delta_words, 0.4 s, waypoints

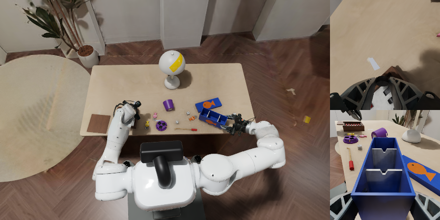R 365 1174 545, -78 45 44, 45 -8 89, 60. L -210 1174 640, 5 81 58, 66 41 -63, 18. Camera 1251, 0 88 47, 100 0 0

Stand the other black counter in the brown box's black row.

R right 3 down 30 near 1 tipnear 3 tipleft 3 close 12 L left 14 down 7 near 2 tipaway 2 ccw 14 tipright 12 close 14
